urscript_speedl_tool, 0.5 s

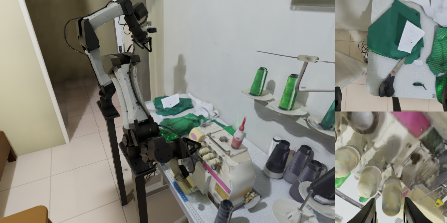R 99 467 545, 90 19 40, -41 68 61, 29. L -124 262 1161, 40 89 21, 50 -2 -86, 98. Camera 659, 0 51 86, 100 0 0

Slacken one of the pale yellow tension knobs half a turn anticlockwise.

speedl(in_tool([-0.001, 0.001, 0.000, -0.01, 0.00, -0.04]), a=5) # right
rq_move(238) # right
speedl(in_tool([0.000, 0.000, 0.000, 0.00, 0.00, 0.00]), a=5) # left
rq_move(0) # left
